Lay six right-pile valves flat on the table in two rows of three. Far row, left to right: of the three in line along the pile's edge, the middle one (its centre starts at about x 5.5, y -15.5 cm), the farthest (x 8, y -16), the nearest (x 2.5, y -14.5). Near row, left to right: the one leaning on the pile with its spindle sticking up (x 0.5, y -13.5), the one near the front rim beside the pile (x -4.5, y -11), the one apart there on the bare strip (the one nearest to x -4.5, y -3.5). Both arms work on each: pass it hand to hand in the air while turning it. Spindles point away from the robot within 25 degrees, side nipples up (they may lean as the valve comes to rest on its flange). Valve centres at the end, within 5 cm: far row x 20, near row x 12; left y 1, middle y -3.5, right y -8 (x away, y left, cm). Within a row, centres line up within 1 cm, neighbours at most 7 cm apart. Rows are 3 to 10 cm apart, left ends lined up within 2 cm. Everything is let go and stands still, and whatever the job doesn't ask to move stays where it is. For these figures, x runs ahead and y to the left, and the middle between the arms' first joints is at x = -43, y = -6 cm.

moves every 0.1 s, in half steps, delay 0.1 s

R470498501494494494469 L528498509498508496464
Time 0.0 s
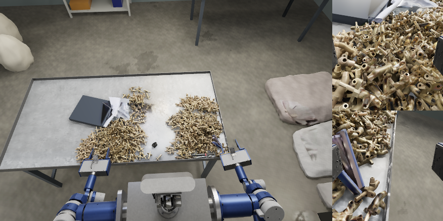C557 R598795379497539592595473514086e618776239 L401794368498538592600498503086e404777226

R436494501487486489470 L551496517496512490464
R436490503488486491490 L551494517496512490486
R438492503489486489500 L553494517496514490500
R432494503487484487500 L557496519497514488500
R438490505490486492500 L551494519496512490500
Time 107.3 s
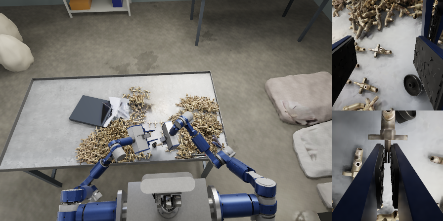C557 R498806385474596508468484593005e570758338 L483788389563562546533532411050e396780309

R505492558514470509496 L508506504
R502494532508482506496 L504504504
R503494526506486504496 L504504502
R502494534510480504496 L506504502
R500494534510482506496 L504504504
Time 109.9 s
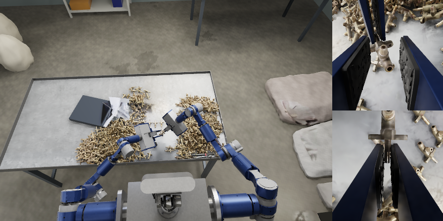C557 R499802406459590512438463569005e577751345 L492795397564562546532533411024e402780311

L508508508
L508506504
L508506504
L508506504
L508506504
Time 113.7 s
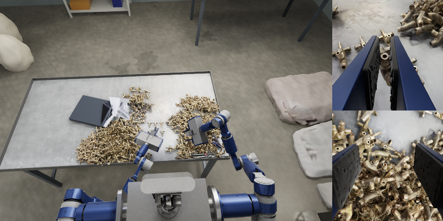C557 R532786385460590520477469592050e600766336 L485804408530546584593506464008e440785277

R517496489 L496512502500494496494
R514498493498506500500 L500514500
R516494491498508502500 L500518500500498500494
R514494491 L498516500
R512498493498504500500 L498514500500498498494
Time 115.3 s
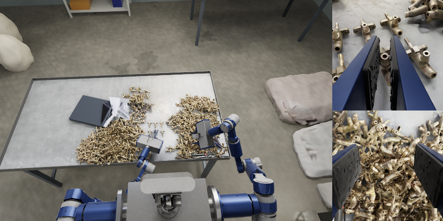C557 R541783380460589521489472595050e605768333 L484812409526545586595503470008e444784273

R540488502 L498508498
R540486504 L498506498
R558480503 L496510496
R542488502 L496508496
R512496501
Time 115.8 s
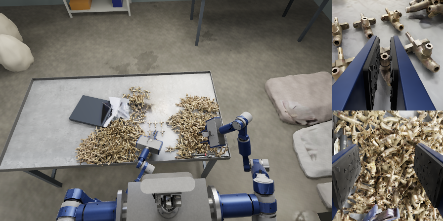C557 R555779381461589522489472595050e613766333 L483814408526545586595502470008e444784272

hold
L500500500500500500516
L500500500500500500516
L500500500500500500506
hold
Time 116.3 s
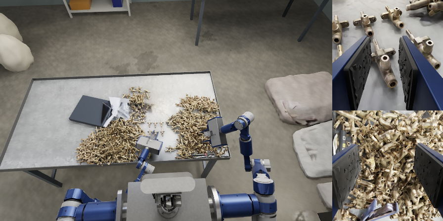C557 R556778381461589522490472595050e615766333 L483815408526545586595502470023e443784272

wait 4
L494474498
L490452496
L492462498
L492470494500500500540
L491474488500500500540
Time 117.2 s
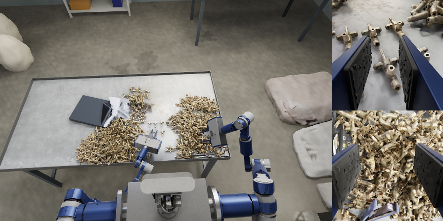C557 R556778381461589522490472595050e615766333 L481808407526545586595503470034e442785271

L491480488500500500540
L494484492500500500524
L494488492500500500507
L496490494
L496492494
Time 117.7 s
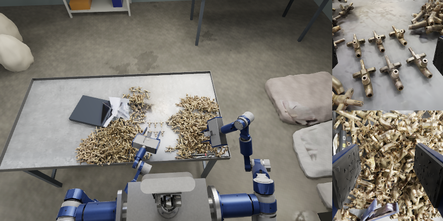C557 R556778381461589522490472595050e615766333 L479802405526544586595503470086e441785270

L496492496
L496492496
L496492496
L498494496
hold
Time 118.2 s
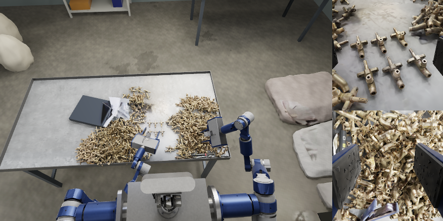C557 R556778381461589522490472595050e615766333 L478800404526544586595503470086e441785270

hold
hold
hold
hold
hold
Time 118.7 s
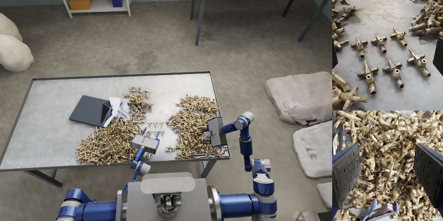C557 R556778381461589522490472595050e615766333 L478800403526544586595503470086e441786270

hold
hold
hold
hold
hold
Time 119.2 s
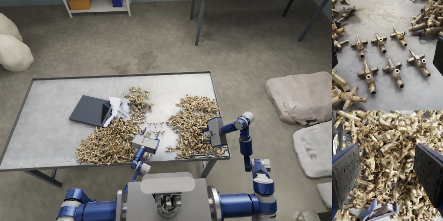C557 R556778381461589522490472595050e615766333 L478800403526544586595503470086e441786270

hold
hold
hold
hold
hold
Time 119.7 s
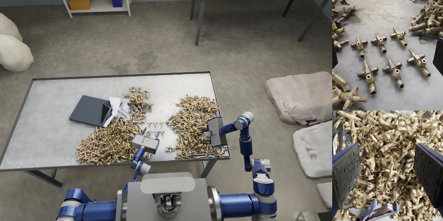C557 R556778381461589522490472595050e615766333 L478800403526544586595503470086e441786270

done
